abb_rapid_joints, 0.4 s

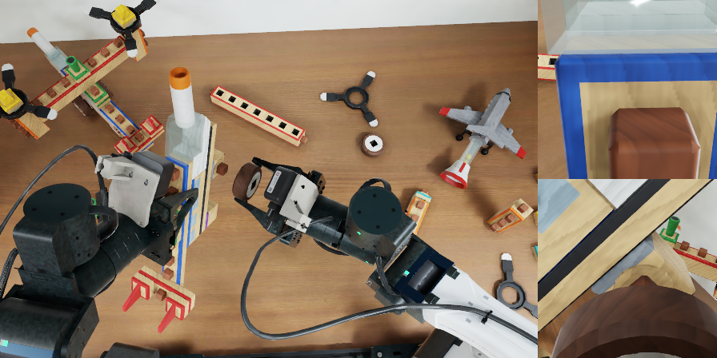R joints 43 63 38 18 -16 -16, 249 45 315, 50 86 -10, 85 -47 24, 51. L joints -13 45 62 -49 18 6, 232 140 343, 71 -49 -51, -51 -85 10, 32. Camera 30 27 893, 36 -1 -93, -5 -100 -1
T_ROB_R: MoveAbsJ [42.7,62.6,38.2,18.1,-16.0,-15.8], vmax, fine, tool0;
T_ROB_R: g_MoveTo 51.0;
T_ROB_L: MoveAbsJ [-13.0,45.5,61.9,-48.8,18.4,5.9], vmax, fine, tool0;
T_ROB_L: g_MoveTo 31.7;

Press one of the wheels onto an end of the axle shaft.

T_ROB_R: MoveAbsJ [44.0,67.8,40.7,20.8,-14.4,-15.6], vmax, fine, tool0;
T_ROB_R: g_MoveTo 10.1;
T_ROB_L: g_MoveTo 0.0;
